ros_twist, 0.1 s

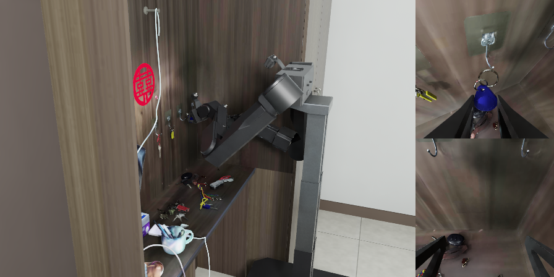R 440 -224 255, 92 1 -38, 1 -100 -1, 99. L 509 -95 334, 78 -36 -52, -39 -92 6, 28. Camera -297 1664 935, 36 -87 -34, -93 -38 0

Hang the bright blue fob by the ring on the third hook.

right_twist: {linear: {x: 0.000, y: 0.000, z: 0.000}, angular: {x: 0.00, y: 0.00, z: 0.00}}
right_gripper: {position: 0.100}
left_twist: {linear: {x: 0.063, y: -0.017, z: -0.018}, angular: {x: -0.18, y: -0.28, z: 0.10}}
left_gripper: {position: 0.018}
